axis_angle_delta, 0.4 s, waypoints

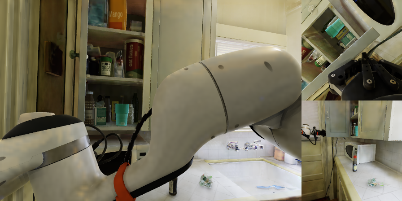R 655 468 387, 90 -43 -9, 23 64 -74, 1. Camera 89 516 529, 84 -55 0, -54 -84 5

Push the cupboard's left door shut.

position: -0.4 -6.4 -0.8; rotation: 0.71 0.33 -0.62 10.2; gripper: 0.0
